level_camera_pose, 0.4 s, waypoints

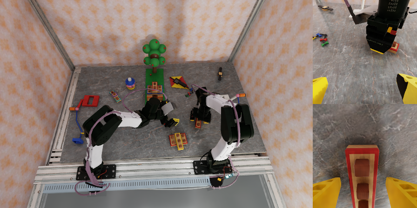R 259 940 456, -1 100 -1, 98 0 -20, 61. L 103 876 470, 85 44 30, 32 1 -95, 92. Camera 956, 0 85 52, 100 0 0
R565735364499600499598500480061 L526719368585544530532501405092

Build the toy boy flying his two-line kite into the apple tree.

R565735364499600499598500480021 L526719368585544530532501405093
